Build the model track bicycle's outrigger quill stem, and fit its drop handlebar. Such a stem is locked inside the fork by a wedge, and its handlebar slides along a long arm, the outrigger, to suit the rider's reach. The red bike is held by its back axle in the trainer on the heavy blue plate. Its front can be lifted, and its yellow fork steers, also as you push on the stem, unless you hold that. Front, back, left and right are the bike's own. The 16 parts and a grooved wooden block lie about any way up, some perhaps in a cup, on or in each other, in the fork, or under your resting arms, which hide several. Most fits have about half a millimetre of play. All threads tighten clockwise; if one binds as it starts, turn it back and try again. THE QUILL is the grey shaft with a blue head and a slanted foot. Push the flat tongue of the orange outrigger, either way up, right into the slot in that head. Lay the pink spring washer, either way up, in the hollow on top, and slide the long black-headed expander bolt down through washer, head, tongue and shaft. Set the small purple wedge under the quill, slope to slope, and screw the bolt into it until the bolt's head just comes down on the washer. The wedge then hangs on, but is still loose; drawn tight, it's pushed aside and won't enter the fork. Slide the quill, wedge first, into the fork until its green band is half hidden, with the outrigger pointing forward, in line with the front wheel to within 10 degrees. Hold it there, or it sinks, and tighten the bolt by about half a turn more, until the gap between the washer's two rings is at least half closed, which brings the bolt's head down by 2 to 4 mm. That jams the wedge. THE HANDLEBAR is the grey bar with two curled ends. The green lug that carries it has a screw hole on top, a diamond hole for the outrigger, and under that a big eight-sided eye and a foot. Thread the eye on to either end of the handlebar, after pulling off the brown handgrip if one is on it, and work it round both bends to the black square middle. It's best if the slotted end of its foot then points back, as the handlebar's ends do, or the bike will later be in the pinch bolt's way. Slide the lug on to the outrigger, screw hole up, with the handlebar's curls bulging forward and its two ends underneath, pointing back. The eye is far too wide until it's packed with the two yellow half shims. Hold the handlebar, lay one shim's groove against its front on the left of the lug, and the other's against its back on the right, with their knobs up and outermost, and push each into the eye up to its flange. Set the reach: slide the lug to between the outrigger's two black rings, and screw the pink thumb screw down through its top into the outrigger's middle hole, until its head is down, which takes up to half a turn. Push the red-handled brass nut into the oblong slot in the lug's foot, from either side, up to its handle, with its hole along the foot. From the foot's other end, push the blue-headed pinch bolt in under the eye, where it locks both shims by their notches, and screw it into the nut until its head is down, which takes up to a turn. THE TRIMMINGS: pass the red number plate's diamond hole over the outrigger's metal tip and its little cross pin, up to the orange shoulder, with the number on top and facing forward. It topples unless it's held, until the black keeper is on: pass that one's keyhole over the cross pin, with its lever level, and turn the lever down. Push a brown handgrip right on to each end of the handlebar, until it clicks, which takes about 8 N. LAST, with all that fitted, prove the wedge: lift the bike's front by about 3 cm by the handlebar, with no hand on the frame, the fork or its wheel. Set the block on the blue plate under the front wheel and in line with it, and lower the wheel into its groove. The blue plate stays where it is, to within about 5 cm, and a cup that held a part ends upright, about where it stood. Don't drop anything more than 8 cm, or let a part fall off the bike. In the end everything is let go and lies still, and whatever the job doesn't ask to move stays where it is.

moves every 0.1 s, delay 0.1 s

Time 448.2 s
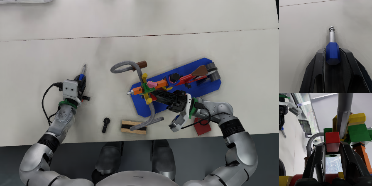C582 R509670275405481525522403509016e572663230 L447713297520539590598499479016e428668221

L499500501500500500486
L499500500500500500486
hold
hold
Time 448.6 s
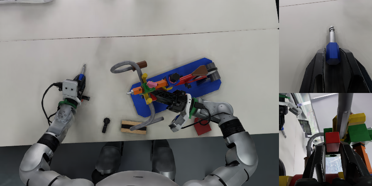C582 R509670275405481525522403509016e572663230 L446713297520539590598500479016e427668221

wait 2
L500490500
L500481500
L501473503498504502490
L502469508497507504490
L502467509494512507490
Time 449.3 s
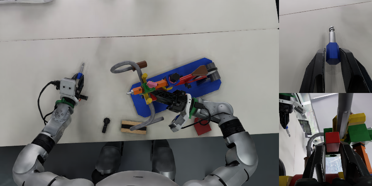C582 R509670275405481525522403509016e572663230 L446706297521540589597502476016e425663221

L503469508492514509490
L505468504491516508490
L508465501491517507490
L513463496492518505490
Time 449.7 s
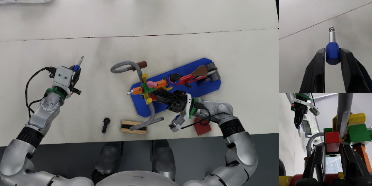C582 R509670275405481525522403509016e572663230 L447694300532550580590509458016e423651223

L518461493493519503490
L522461487493519500490
L524460483492518499490
L520465476488513496490
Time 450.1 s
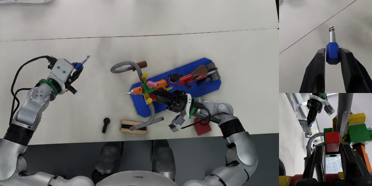C582 R509670275405481525522403509016e572663230 L454680297548558566577508437016e422642224

L516469470485509494490
L512481468482503493490
L512489469480499492490
L520495471481501490490
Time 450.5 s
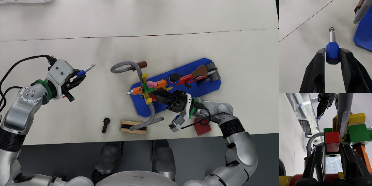C582 R509670275405481525522403509016e572663230 L459671287557565550571491430016e423636223

L528496472483504488490
L534494476487508487490
L538491479490510486490
L527491487495508489490
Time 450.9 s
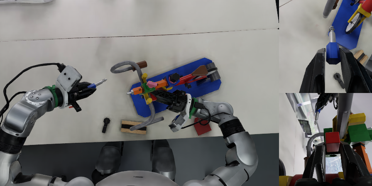C582 R509670275405481525522403509016e572663230 L469670278568566532564469430016e423635223

L526489488496509489490
L527487489497509489490
L525488491498508490490
L522490492499507492490
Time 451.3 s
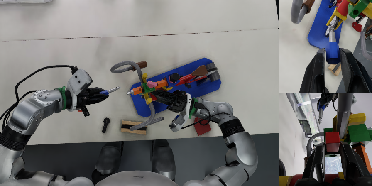C582 R509670275405481525522403509016e572663230 L478668273578559520551457426016e424637226

L520491494499507493490
L518491495500506493490e502511509
L515491497500504494490e502511507
L510492498500502495490
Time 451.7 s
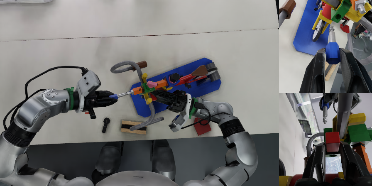C582 R509670275405481525522403509016e572663230 L485667270584553512542452423016e424639228

L509493501502501497490
L509496502
L509498503
L509498504
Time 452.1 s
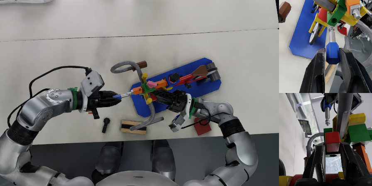C582 R509670275405481525522403509016e572663230 L487666270585551512540451423016e425641230

L508497504
L505497503
L503497502
L502496501
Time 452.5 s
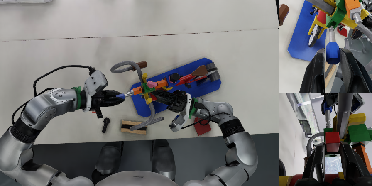C582 R509670275405481525522403509016e572663230 L489667270585551512540451422016e426642231

L502496501
L502496501
L501496502
L501497501
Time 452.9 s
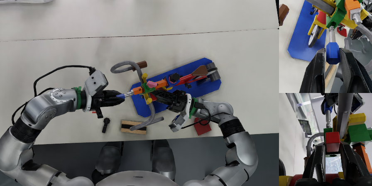C582 R509670275405481525522403509016e572663230 L489666270585551511540451422016e426642231

L501498501
L501498500
hold
hold
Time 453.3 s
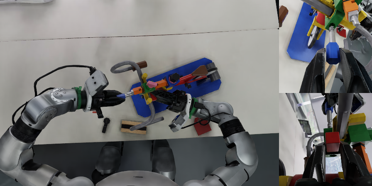C582 R509670275405481525522403509016e572663230 L490666270586550511539451422016e426642231

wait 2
L500500500
L501501499501498500490
L501502499
L502502498501498499490
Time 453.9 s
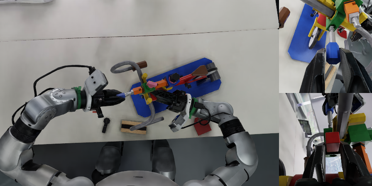C582 R509670275405481525522403509016e572663230 L490666271586550513540451422016e426642231

L502502499
L503501500
L503501501
L503501500e502508503
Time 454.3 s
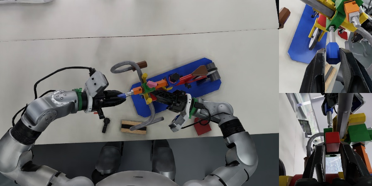C582 R509670275405481525522403509016e572663230 L490666271586549515541452423016e425643231

L504502500e502509504
L504502501
L504503502
L500500500
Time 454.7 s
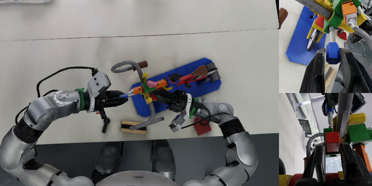C582 R509670275405481526522403508016e572663230 L492666270586549515541452423016e426645232

L500500500
hold
hold
hold
